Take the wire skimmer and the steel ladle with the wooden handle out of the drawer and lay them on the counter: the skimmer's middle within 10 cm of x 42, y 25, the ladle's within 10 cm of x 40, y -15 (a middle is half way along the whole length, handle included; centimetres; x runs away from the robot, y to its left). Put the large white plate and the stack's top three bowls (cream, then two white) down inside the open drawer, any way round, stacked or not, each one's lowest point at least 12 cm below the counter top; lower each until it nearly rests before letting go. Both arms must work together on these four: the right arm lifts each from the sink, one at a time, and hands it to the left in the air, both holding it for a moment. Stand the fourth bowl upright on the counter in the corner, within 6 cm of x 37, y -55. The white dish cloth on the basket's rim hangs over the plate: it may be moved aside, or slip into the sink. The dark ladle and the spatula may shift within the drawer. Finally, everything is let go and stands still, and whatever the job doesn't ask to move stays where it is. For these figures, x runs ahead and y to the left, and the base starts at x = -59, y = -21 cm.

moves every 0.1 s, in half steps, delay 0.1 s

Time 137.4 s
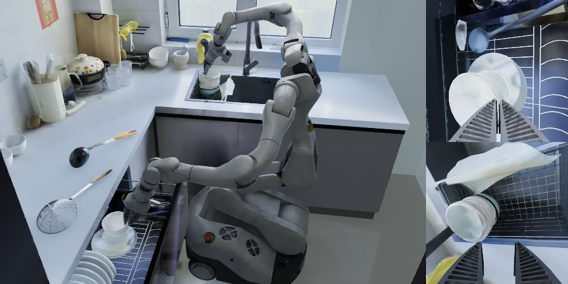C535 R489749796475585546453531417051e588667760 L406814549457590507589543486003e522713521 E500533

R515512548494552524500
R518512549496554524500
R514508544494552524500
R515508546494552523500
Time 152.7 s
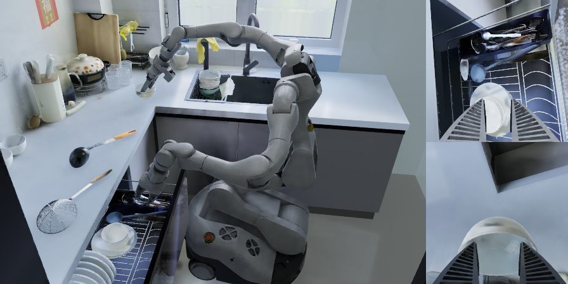C535 R403758748450585520460498409068e525678729 L422796564460589521587544478042e534707513 E500533

R499496502500500500519
R501502498500500500519
R501504498500500500519
R499498502500500500519
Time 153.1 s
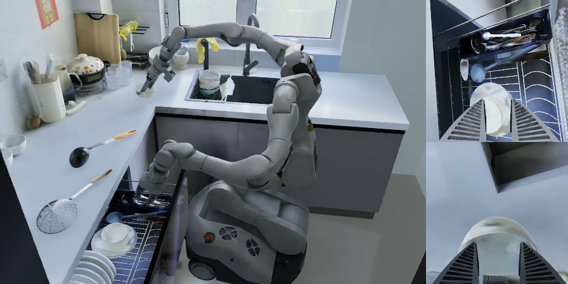C535 R403758748450585520460498409068e525678729 L422796564460589521587544478042e534707513 E500533

R499496502500500500519
R501502498500500500519
R501504498500500500519
R499498502500500500519
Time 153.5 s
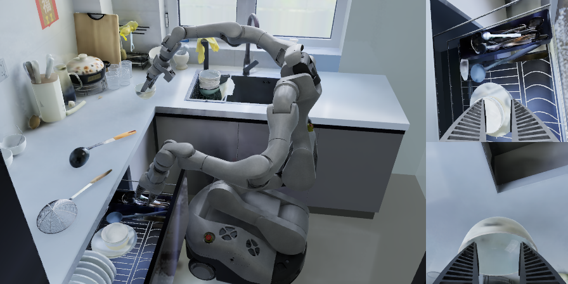C535 R403758748450585520460498409068e525678729 L422796564460589521587544478042e534707513 E500533

R499496502500500500519
R501502498500500500519
R501504498500500500519
R499498502500500500519
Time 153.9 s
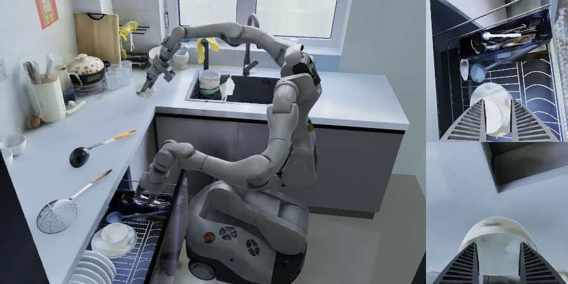C535 R403758748450585520460498409068e525678729 L422796564460589521587544478042e534707513 E500533

R499496502500500500519
R501502498500500500519
R501504498500500500519
R497504503500500500519
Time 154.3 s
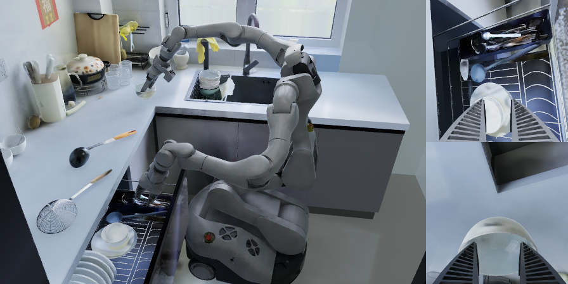C535 R403758748450585520460498409068e525678729 L422796564460589521587544478042e534707513 E500533

R493508504500500500519
R496522499499500498519
R498526499499500498519
R498528499499500498519
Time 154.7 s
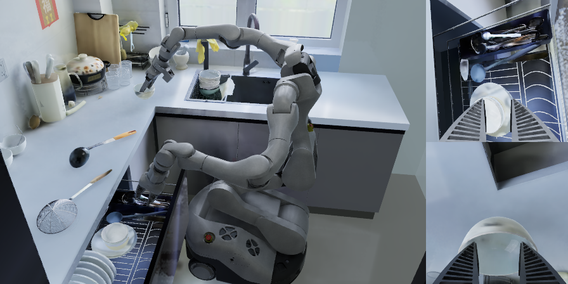C535 R402759749450584520459497409068e523681727 L422796564460589521587544478042e534707513 E500533

R498528501499498496519e481540468
R499530498501498496519e483538469
R501532496501500498519
R499526490499500498519
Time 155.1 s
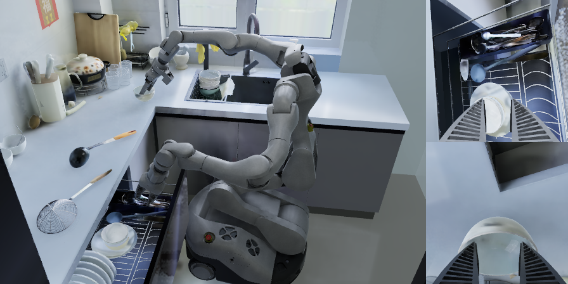C535 R401763750451585520459498409068e520687722 L422796564460589521587544478042e534707513 E500533

R499520498500500500519
R500512500500500500483
R501508502500500500483
R502506501500500500487
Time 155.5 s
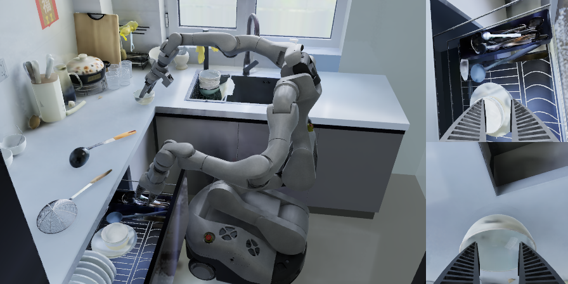C535 R401766749451585520459498409058e520688721 L422796564460589521587544478042e534707513 E500533

R502506501
hold
R500500500
R500500500
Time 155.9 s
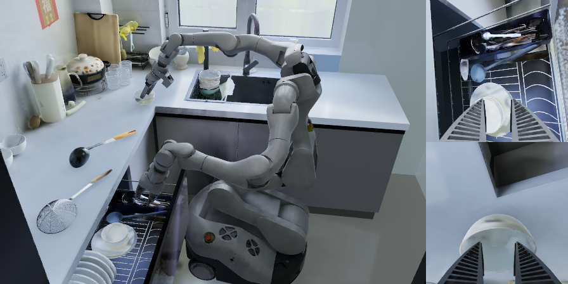C535 R401767749451585520459498409051e520688722 L422796564460589521587544478042e534707513 E500533

hold
hold
hold
hold
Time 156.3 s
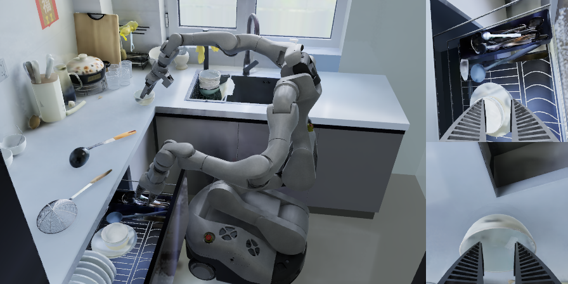C535 R401767749451585520459498409051e520687723 L422796564460589521587544478042e534707513 E500533

R502492499
R504484499
R506474498
R508468498
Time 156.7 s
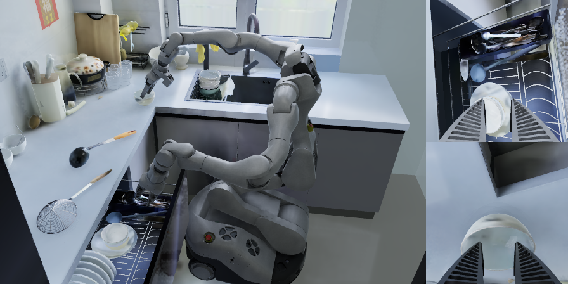C535 R402765749451585520459498409051e521684724 L422796564460589521587544478042e534707513 E500533

R509458495
R510450493
R516440489
R521434486
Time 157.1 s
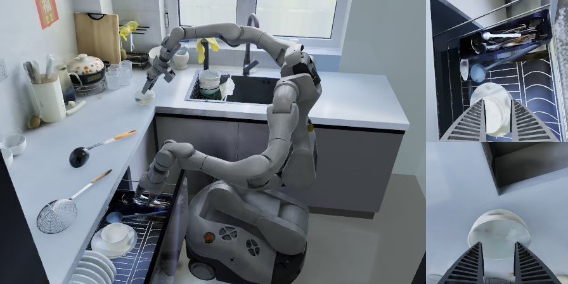C535 R405758748452585520459498409051e525676728 L422796564460589521587544478042e534707513 E500533

R523432485
R525430485
R517444487
R510458491
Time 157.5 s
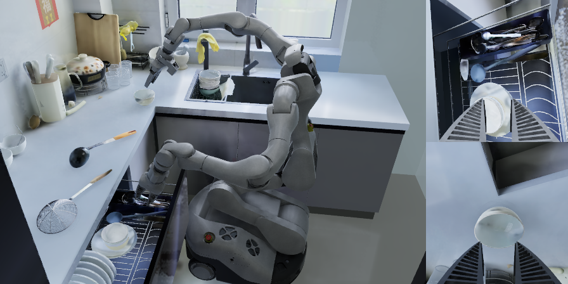C535 R410746746452585520459498409051e530666733 L422796564460589521587544478042e534707513 E500533

R504478493
R500492494e501504504
R498498494e499510502
R502506501
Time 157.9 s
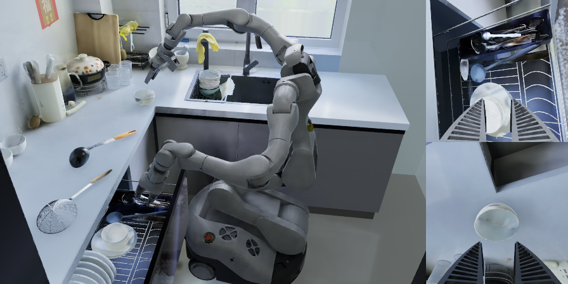C535 R410741745451585520459497409051e532663734 L422796564460589521587544478042e534707513 E500533

R504508499
R503504497
R501504498
hold
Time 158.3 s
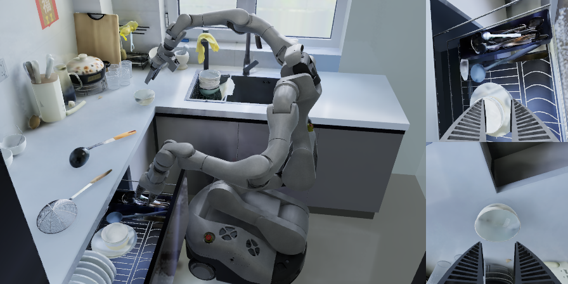C535 R411742745451585520459497409051e532664734 L422796564460589521587544478042e534707513 E500533

hold
hold
hold
hold
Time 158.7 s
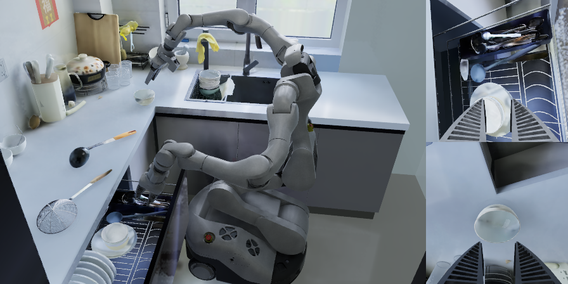C535 R411742745451585520459497409051e532664734 L422796564460589521587544478042e534707513 E500533

hold
hold
hold
hold
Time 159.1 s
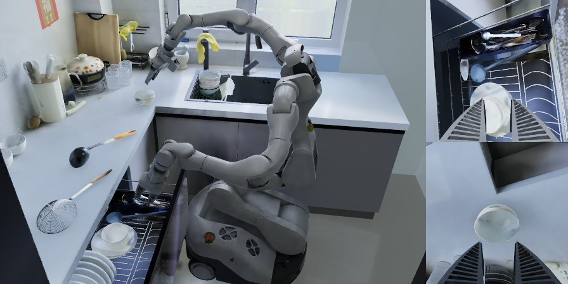C535 R411742745451585520459498409051e532664734 L422796564460589521587544478042e534707513 E500533

hold
hold
hold
hold
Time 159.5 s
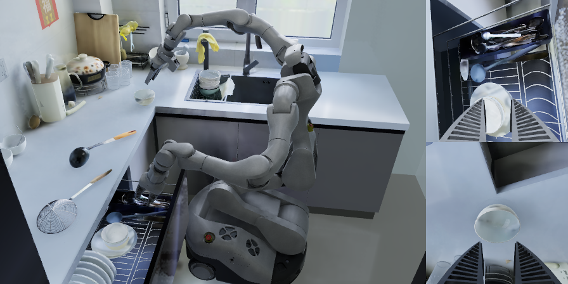C535 R411742745451585520459498409051e532664734 L422796564460589521587544478042e534707513 E500533

hold
hold
hold
hold
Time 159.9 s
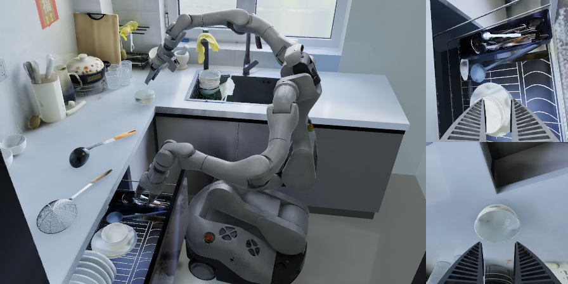C535 R411742745451585520459498409051e532664734 L422796564460589521587544478042e534707513 E500533

done
